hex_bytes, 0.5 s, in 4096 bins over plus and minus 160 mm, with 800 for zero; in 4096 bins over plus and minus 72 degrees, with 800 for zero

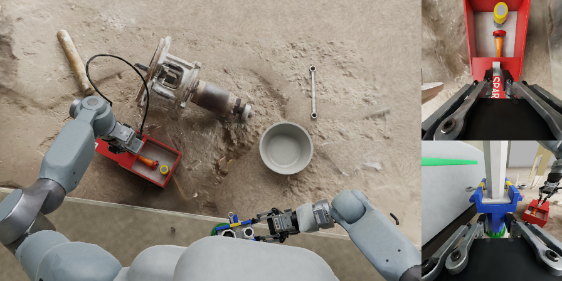R 82 1329 28, -93 30 -20, -22 -2 98, 34. L -247 1477 291, 17 98 -8, -46 0 -89, 14. Camera 1551, 0 98 21, 100 0 0

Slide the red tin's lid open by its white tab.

800800800800800800FFF68A7F67BA8067FD806A5F
